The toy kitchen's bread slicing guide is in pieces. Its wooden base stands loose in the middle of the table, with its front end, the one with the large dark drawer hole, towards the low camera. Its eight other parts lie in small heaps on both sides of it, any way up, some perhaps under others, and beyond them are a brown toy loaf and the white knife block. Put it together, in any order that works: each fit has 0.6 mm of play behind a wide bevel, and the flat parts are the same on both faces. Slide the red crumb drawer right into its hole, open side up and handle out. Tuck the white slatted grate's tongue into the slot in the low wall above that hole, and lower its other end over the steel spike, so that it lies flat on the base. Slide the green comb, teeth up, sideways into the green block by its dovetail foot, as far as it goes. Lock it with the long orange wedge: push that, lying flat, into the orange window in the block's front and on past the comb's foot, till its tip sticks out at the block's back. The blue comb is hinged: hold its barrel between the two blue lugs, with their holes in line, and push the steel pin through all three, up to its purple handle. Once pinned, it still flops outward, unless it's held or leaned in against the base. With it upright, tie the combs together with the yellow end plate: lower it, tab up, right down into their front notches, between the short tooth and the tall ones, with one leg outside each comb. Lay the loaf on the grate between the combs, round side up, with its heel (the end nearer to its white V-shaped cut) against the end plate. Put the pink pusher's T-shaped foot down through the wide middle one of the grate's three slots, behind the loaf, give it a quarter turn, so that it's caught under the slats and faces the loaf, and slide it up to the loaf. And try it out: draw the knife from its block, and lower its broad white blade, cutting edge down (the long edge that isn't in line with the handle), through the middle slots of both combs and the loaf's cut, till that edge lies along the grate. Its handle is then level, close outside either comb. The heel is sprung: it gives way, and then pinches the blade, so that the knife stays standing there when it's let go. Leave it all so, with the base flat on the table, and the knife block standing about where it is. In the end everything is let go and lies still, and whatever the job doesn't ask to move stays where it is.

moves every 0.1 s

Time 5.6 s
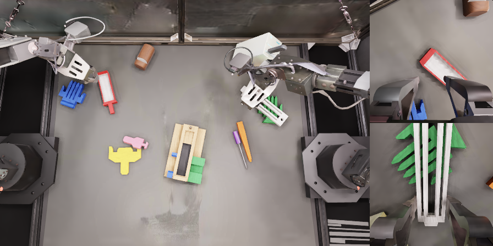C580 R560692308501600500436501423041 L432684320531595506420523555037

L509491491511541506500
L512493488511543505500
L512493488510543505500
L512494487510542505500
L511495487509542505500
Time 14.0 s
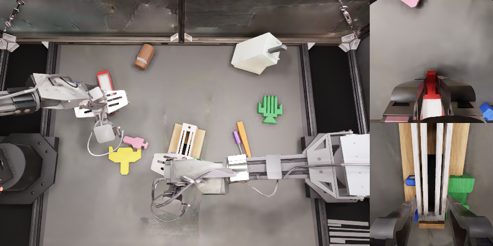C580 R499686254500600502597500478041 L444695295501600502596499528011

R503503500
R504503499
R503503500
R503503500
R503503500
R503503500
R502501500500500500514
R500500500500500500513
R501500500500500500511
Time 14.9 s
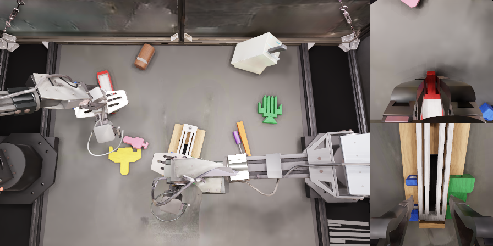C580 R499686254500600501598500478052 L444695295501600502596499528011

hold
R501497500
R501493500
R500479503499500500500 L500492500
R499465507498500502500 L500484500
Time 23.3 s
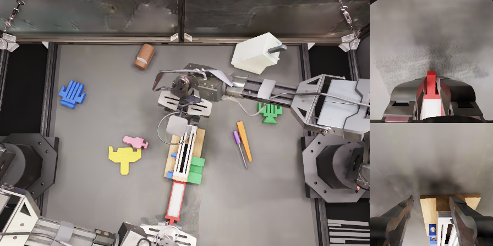C580 R500692287491593465597500476053 L492693207503600502598498481011

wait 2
L499500501
L499500502501500501490
L498501504502500501490
L498501506
L500500508
L501500511
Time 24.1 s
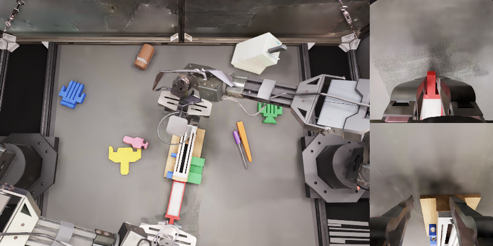C580 R500692287491593465597500476053 L492693208502600504598498481011

L501499515
L502499519
L503499520
L504497521
L503496517
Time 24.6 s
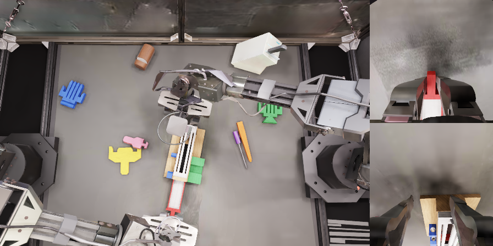C580 R500692287491593465597500476053 L493694213501600504598500481012

L502495513
L501495508
L501495507
L501495507
L501495507
L501495507
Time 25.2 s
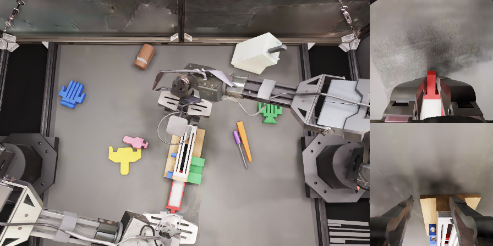C580 R500692287491593465597500476053 L493694214501600504598500480012

L501495507
L501496505
L500498501
hold
hold
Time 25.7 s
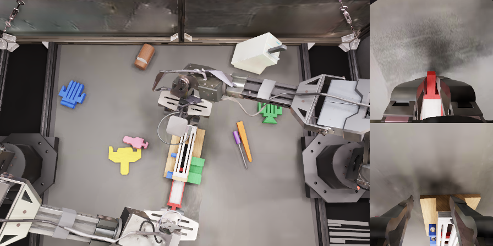C580 R500692287491593465597500476053 L493693216502600504598499481011

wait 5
L499500499501500500514
L499500499501500500507
hold
hold
hold
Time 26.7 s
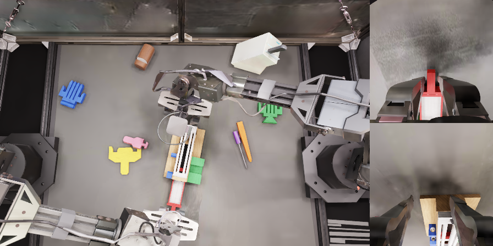C580 R500692287491593465597500476053 L493693216502600505598499481018

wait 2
L502504502
L503506505
L504504510
L504503514
L504502517
L504501519
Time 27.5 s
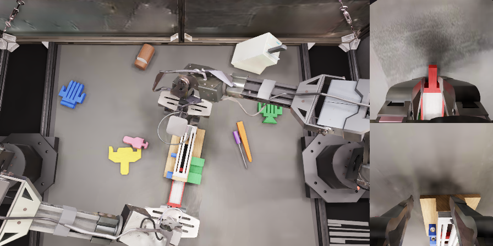C580 R500692287491593465597500476053 L494693218502600505598499480018

L504500520
L505500525
L507499531
L508499535
L506498531
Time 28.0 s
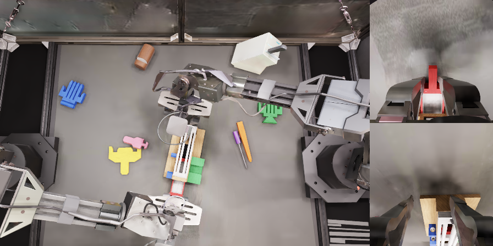C580 R500692287491593465597500476053 L496693227502600505598499481018

L506497526
L505498524
L505499524
L504499521
L503499517
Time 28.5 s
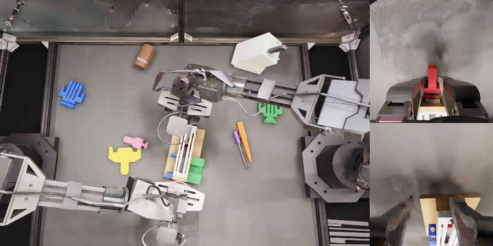C580 R500692287491593465597500476053 L497693235502600505598499481018

L502499512
L502499509
L502499507
L502499507
L502499507
L502499507
L502499507
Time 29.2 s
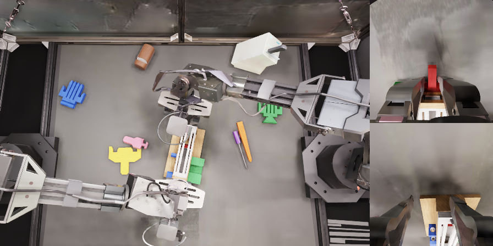C580 R500692287491593465597500476053 L498692236502600505598499480018

L502499507
L502499506
L502499507
L502499506
L501499505
L502499505
L502499505
R501496502500500500514 L501499503500499500518
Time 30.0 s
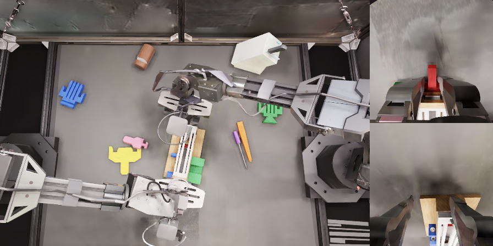C580 R500692287491593465597500476055 L498692236502600504598499480021

R501492503500500500514 L500499500500500500518
R506479508501506498508 L500499500500500500511
R510466514503511496500
R520463517507524492500 L499496497
R530469520510534489500 L499492494
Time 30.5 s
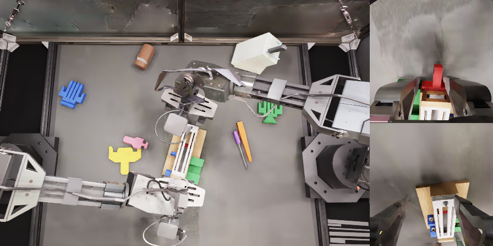C580 R505684287494595470591492458066 L498692237502600504598499481035

R537481522512541488500 L498477486
R539488523513542489500 L497463477
R539492523513543490500 L499444481
R539493522513543491500 L500433484
R539494522513543494500 L501437490
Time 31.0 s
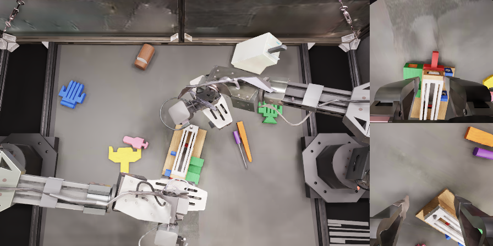C580 R522680291498599489543491410066 L497673237501600506599500483035

R540495522513543495500 L501447494
R540496522513543497500 L501464493
R541497523513543498500 L501476493
R542498524514544501500 L501487489
R543499524514544502500 L501493487
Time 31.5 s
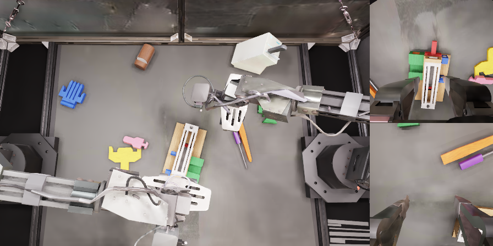C580 R538679295500600507477507403066 L497661239501600506598500483035

R543500525513544504500 L500497486
R543500524513544505500 L500498485
R543501523513544507500 L500498485
R543502522512543508500 L500498487
R543504522512542509500 L500498490
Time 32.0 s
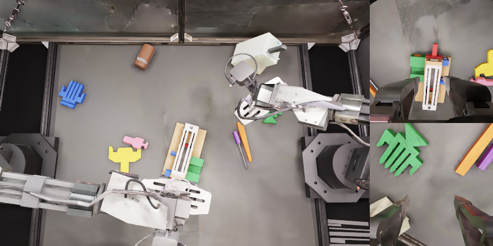C580 R555680299499597523420513442066 L498660237502600505598499481035

R543505522511542510500 L500499494
R541506520510540510500 L500500498
R539506519509537510500
R533507516507530507500
R528508515505524505500
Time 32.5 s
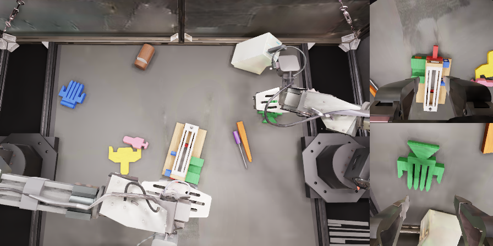C580 R569682302499594534400501495066 L498660236502600505598499481035

R521508513503516502500
R517508511502511500500
R511505510502506499500
R509504509501503499500
R508503509
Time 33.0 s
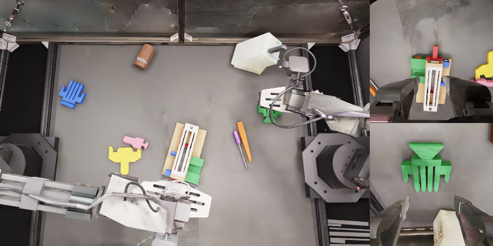C580 R572684303500594535400498506066 L498660236502600505598499481035

R508503509
R507502508501502498500
R507502508501502498500
R506503506
R504502504
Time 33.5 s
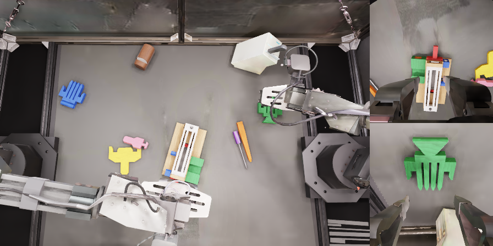C580 R574684305502593536400499507066 L498660236502600505598499481035

R502501502
hold
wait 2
R500505501 L495503505499496501509
R500511502 L491507509498492502509
R500518502 L477514522495480504505
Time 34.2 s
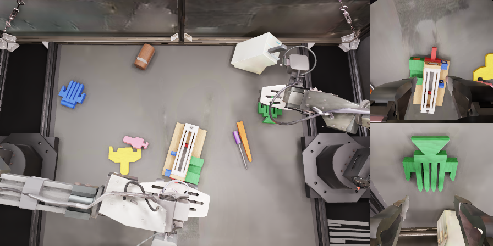C580 R574686306502593536400499508066 L496661236500600503599500486043

R500522502 L467520534493471506500
R500520502 L460524543491463507500
R501517501 L456528545491459508500
R501512500 L455528543491457508500
R502508500 L456528540491457508500
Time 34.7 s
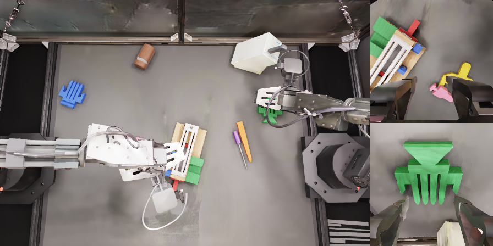C580 R574694307502593536400499507066 L480671253493599487590512542043

R502505499 L457527538492457509500
R502503499 L458527536492457509500
R501501498 L462525532492461508500
R501500498 L465522529493464508500
R501500498 L472518522494470507500
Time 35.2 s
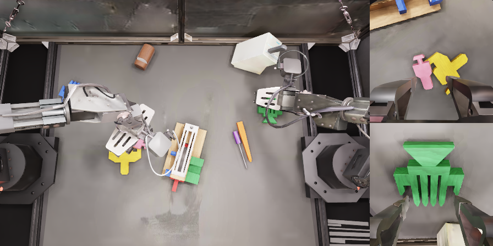C580 R574694307502593536400499507066 L466680267495596472549527583043

R501500498 L475515517495476506500
L482512510497484504500
L486509507498489503500
L490506503498494502500
L492505501499497502500
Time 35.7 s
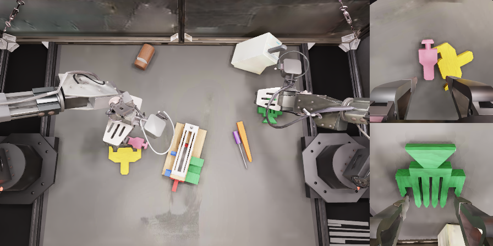C580 R574695307502593536400500507066 L461683272498595468531531590043

L494504500
L494504500
L494504500
L494504500
L495504500
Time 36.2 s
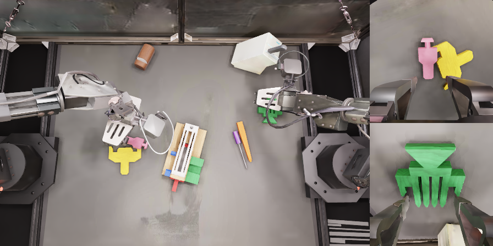C580 R574694307502593536400499508066 L461683271497595468530532590043

L497503500
L498502500
L498501500
hold
hold
hold
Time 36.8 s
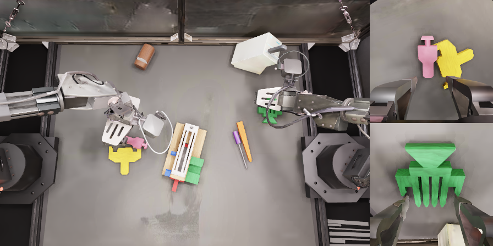C580 R574694307502593536400499508066 L460684272497595468530532590043

R500500500500500500460 L500506499
R500500500500501500460 L500511498
R500500500500500500460 L500519497
R500501500500500500460 L499524496
R499500500500500500460 L499523496
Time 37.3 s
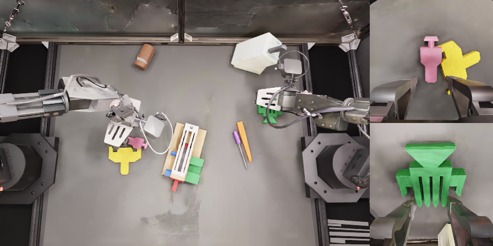C580 R574694307502593536400499508043 L460689271497595468528531591043

R500500500500500500460 L499520496
L500514497
L499511497
L499507497
L499504497
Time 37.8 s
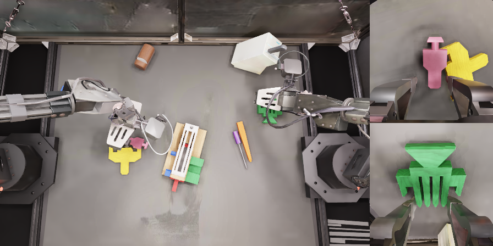C580 R574694307502593536400499508043 L460693271498595468528531591043

L499503497
L499503497
L499503497
L499502498
L499502498
L499502498
L500503498
L500503498
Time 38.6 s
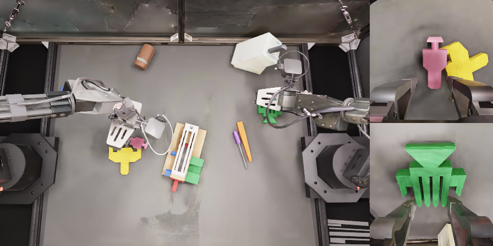C580 R574694307502593536400499508043 L460693271498595468529531591043

R500496497 L500502498499501500460
R500492494 L500502498499501500460
R500488485500502500490 L500501498499500500471
R500488476 L500500499500500500481
R500491470500503500490 L500500499500500500481
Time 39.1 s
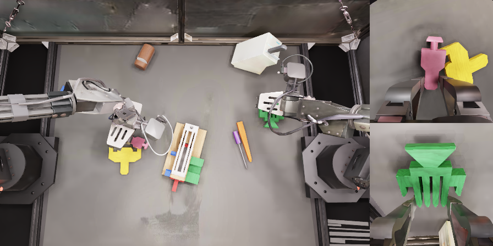C580 R574691301503593536401499510043 L460694271497594467529532590020

R501495468500503500490 L500500499500500500481
R501500468500503499490 L500500499
R501503467500503499490 L500500499
R502507472 L500500499
R503509478499502499490 L500500499
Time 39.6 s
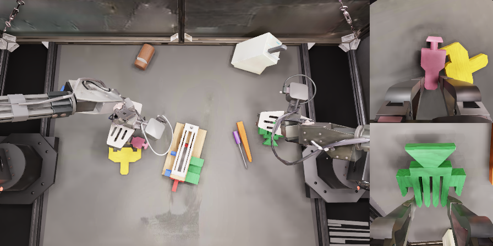C580 R573691288504593536401498515043 L460694271497594467529532590020

R503509486 L500500499
R504510491 L499500500
R503509495
R503507497
R503505499
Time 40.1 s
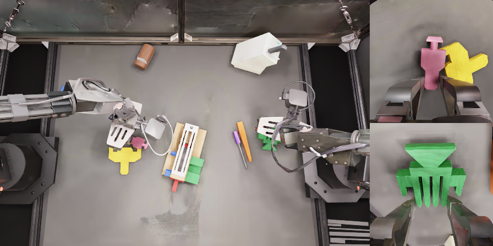C580 R574693285504593535401498516043 L460694271497594467529532590020

R503504499
R503503499
R503503499
R503503499
R502502499
R502501499
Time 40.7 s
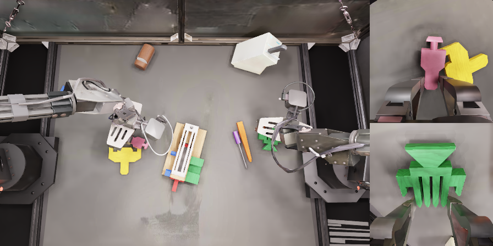C580 R574694284505593535401499516043 L460694271497594467529532590020

hold
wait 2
R499500500501500500521 L500492500
R499500500501500500521 L500484500
R500500500500500500518 L501477509510500499490
L504472518520500498490
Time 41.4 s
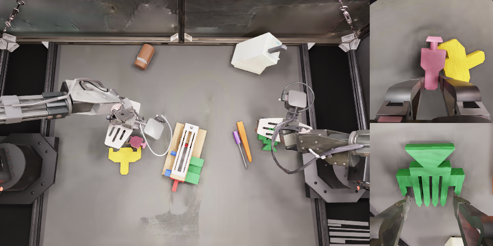C580 R574694284505593536401499516062 L459690272496596473528527592020

R500499501496501501500 L506483524525500496490
R500497501493500501500 L505497526525500494490
R499494502488501503500 L504510520518500495490
R495491503484502505500 L504516513511500496490
R492490504481504507500 L503515507505500498490
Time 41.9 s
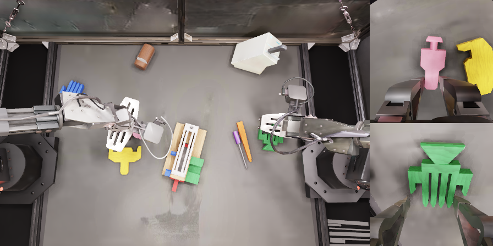C580 R577694283505598519401503513063 L460692279501600499529501596020

R491490503479504508500 L501512504
R490492502478505508500 L500506503
R490495502476505508500 L501502502
R491499500476504507500 L500501502
R491502500476504507500 L500500502
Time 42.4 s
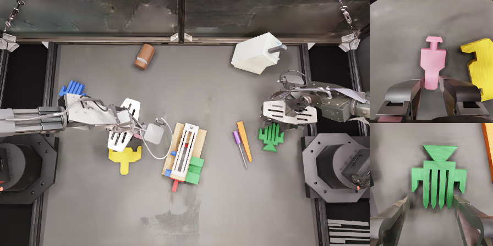C580 R576693282499598482401501513063 L460695279501600500529500596020

R491504500481503506500 L501499502
R491504501486503505500 L501499502
R492502503493503503500 L501499502
R493501504497502502500 L501499502
R494500505 L501499502
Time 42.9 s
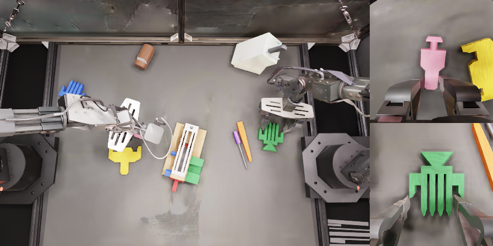C580 R575695280495594465401501515063 L460695279501600500529500596020

R495500505 L501499502
R495500506
R496500506
R496500506
R496500506
R496500505
R496500505
R495499506 L501500500500500500527
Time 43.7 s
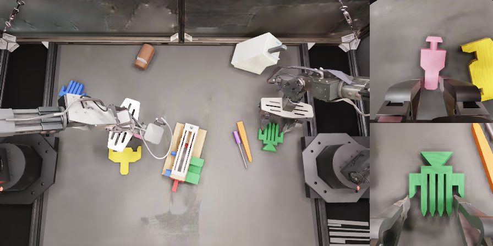C580 R575695280495593464401501515063 L460695279501600500529500596022

R495498506501500501500 L500500501500500500527
R494497507 L500500500500500500522
R494497507 L500500500500500500505
R494498506 L500496500
R494499505 L500493500
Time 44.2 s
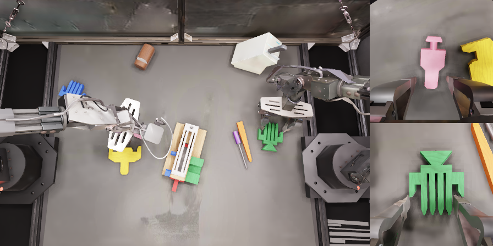C580 R575695280496593464401501514063 L460694279500600500529500596045

R494499505 L503480500503500497500
R494499505 L508468500506501493500
R495499504 L521470490512504480500
R495499504 L532477480517507469500
R494499505 L537487473512509463500
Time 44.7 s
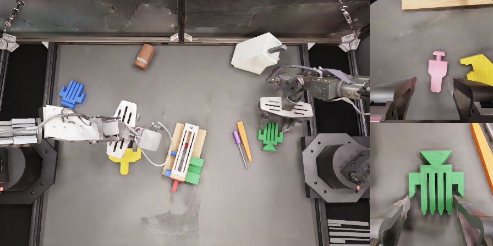C580 R575695280495593464401501514063 L469684277526595515527478594045

R495499504 L537493472505510462500
R497499503 L535496474494508464500
R498499502 L534498472487507467500
L527498480486504475500
L516502485485503485500
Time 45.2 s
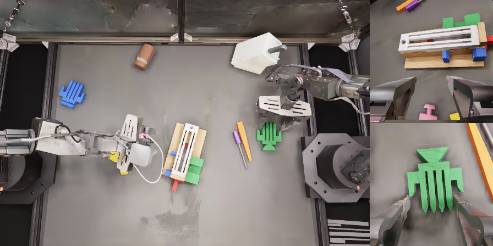C580 R574695281494594465401500515063 L486680267570572504519476595045

L515503484482507487500
L514505482481510489500
L514504483481509490500
L512500487486506493500
L509499491490504496500
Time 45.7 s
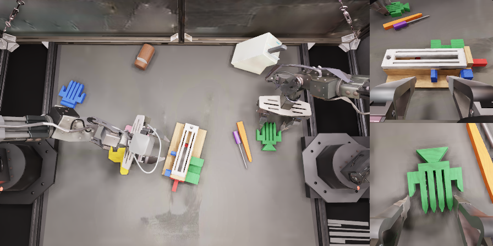C580 R574695281494594465401500515063 L492680261579559481526497597045

L504500494495503498500
L501501498
hold
hold
hold
hold
